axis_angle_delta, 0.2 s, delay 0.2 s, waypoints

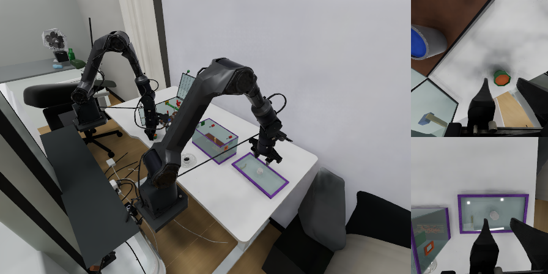R 420 -378 92, 23 6 -97, -7 -99 -8, 47. L 217 170 26, -5 5 -100, -65 -76 0, 61. Camera -149 -625 653, 55 57 -61, 72 -69 0

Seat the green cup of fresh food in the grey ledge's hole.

right position: 0.1 0.0 0.0; rotation: -0.79 -0.54 -0.29 0.3; gripper: 4.8
left position: 0.6 -0.4 0.0; rotation: -0.55 -0.83 0.00 0.7; gripper: 6.2
